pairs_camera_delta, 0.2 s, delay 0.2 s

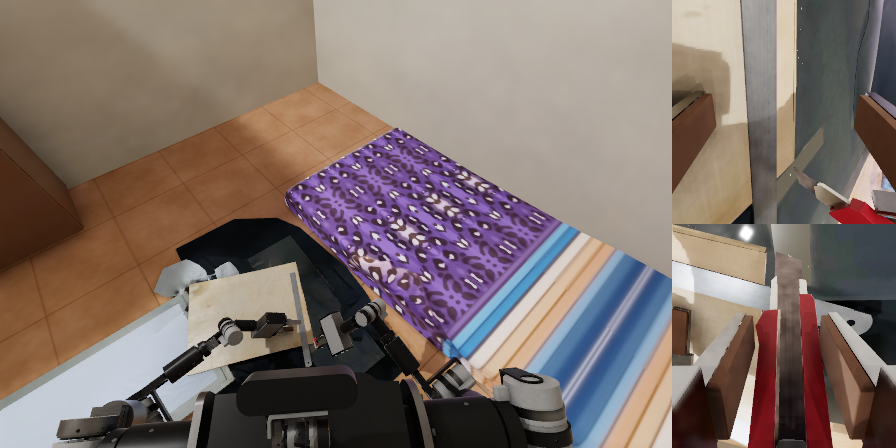R -68 473 1245, -54 53 65, 37 85 -38, 27. L -177 430 1320, 78 20 60, 58 -61 -54, 58. Camera 1352, -2 -62 -79

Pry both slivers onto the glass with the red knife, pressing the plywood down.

R: position x=-1 y=-1 z=+4 grip=-27 | L: position x=-1 y=+3 z=+1 rotation rx=-0.4 ry=-0.2 rz=+0.3 grip=+1
